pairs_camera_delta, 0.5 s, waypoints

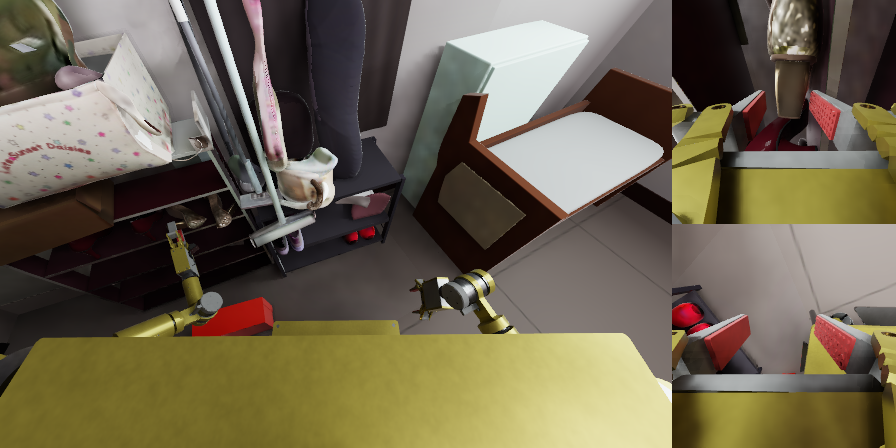R 297 293 867, -16 43 89, -2 90 -44, 71. L -601 20 855, -50 -78 39, -15 51 84, 50. Base. Camera 596, 0 -55 -83

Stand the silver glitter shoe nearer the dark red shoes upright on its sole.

R: grip=+1 | L: position x=-5 y=-10 z=+5 rotation rx=-0.1 ry=+0.0 rz=+0.1 grip=+1 | base forward=+0 left=+0 turn_left=+0.0
